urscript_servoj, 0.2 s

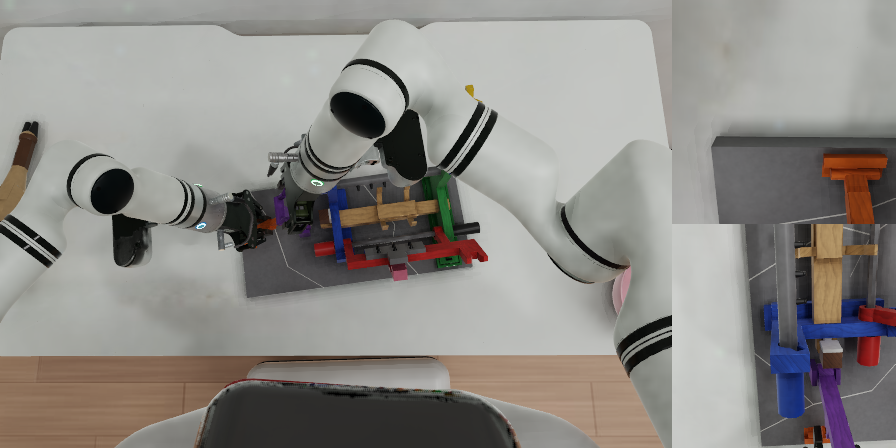R joints 76 113 -114 -59 66 82 142, 326 77 180, -4 32 -95, -99 -12 0, 52. L joints -32 -95 123 74 -70 -63 -127, 320 129 69, 4 -39 -92, 99 12 -1, 15. Camera 145 3 861, 22 1 -98, -2 -100 -2
servoj([1.3247, 1.9678, -1.9928, -1.0319, 1.1472, 1.4376, 2.4834]) # right
rq_move(32) # right
servoj([-0.5672, -1.6514, 2.1428, 1.2956, -1.2179, -1.1017, -2.2097]) # left
rq_move(190) # left

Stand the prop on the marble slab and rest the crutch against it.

servoj([1.3423, 1.9809, -1.9916, -1.0123, 1.1456, 1.4310, 2.4870]) # right
rq_move(50) # right
servoj([-0.5672, -1.6514, 2.1431, 1.2946, -1.2178, -1.1017, -2.2097]) # left
rq_move(215) # left
